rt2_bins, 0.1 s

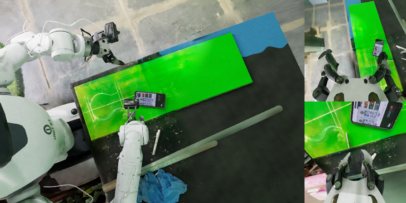R 408 -55 103, 8 26 -96, 96 -28 0, 24. L 456 244 273, 81 -11 -58, -14 -99 0, 120. Camera 451 -128 1162, 5 13 -99, 94 -34 1

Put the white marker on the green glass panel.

0 125 132 125 129 129 131 204 128 128 128 128 128 128 0
